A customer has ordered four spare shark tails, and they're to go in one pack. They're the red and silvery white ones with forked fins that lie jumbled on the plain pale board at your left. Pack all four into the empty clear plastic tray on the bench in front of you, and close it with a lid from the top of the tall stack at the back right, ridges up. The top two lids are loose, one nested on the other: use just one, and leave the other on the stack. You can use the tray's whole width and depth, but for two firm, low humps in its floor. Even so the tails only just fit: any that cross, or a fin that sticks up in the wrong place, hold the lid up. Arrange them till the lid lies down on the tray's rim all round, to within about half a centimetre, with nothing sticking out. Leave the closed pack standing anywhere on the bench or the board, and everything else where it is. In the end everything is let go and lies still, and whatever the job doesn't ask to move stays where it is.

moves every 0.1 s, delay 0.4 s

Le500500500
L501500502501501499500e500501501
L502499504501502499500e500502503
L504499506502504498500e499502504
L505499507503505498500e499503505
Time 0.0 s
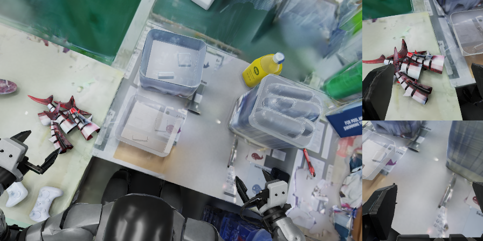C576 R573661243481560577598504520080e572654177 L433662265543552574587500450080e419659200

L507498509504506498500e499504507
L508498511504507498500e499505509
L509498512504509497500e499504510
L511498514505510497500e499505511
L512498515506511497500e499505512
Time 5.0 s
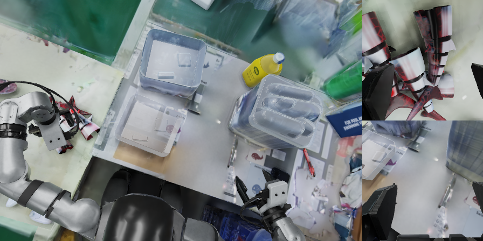C576 R573661243482560577598504520080e572654177 L430697274494596473409483461080e426644244

L501497502
L502497503
L503497503
L503497504
L503497503
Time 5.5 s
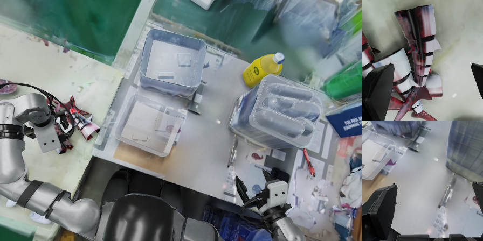C576 R573661243482560577598504520080e572654177 L427697273490595471409479463080e426643243

L502498503
L502498502
L502499501
hold
hold
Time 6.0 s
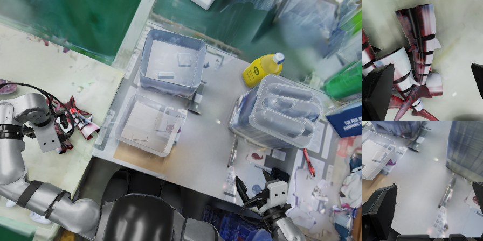C576 R573661243482560577598504520080e572654177 L427696273490596473409480463080e426643243

hold
hold
L500511500500501501467
L500520500501501501467
L497524499501501503482
L497515500
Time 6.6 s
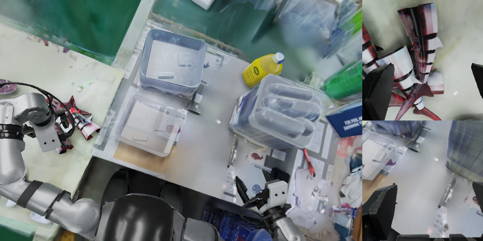C576 R573661243482560577598504520080e572654177 L427696274491596473409481463080e426643243

L497512499
L497512498
L497513497
L497511498
L497509498
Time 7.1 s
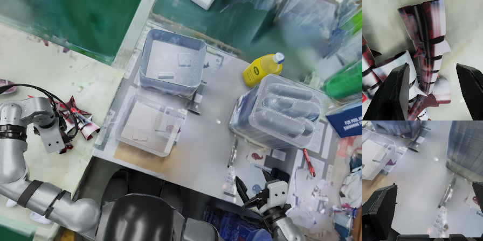C576 R573661243482560577598504520080e572654177 L428703274490596475409481463048e426645243

L497509498
L498507498
L498507497
L498507497
L497506497499501501460
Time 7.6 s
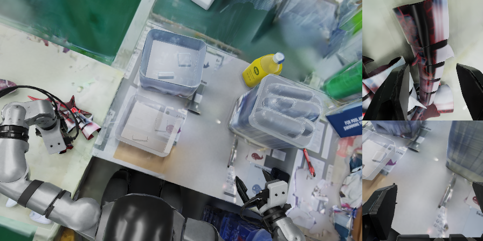C576 R573661243482560577598504520080e572654177 L427707273490596475409481463048e426646243

L496503498499501501460
L497502498499501501467
L497502498499500501475
L497502498499500502475
L497502498499500502475
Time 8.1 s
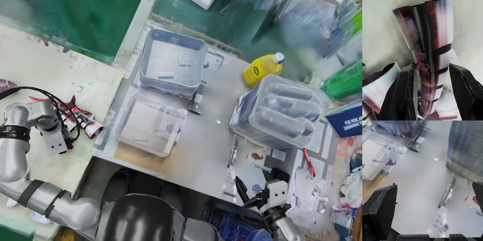C576 R573661243482560577598504520080e572654177 L428709273490596475409481464025e426646243

L497502498
L498502498
L498501498
L498501498
L498501498
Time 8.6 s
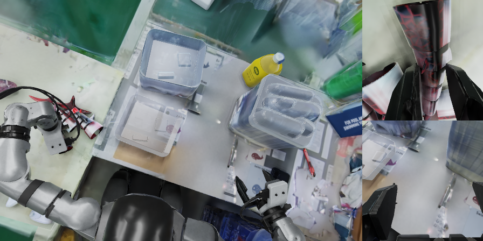C576 R573661243482560577598504520080e572654177 L428709273490596475409481464025e426646243

L498501498
L498501498
L498501498
L499501498
L499501499
L498501498
L498501498
L499501499
L499490499
L500479500
L516472505506505498490
L530473510511511496490
L538476512514516497490
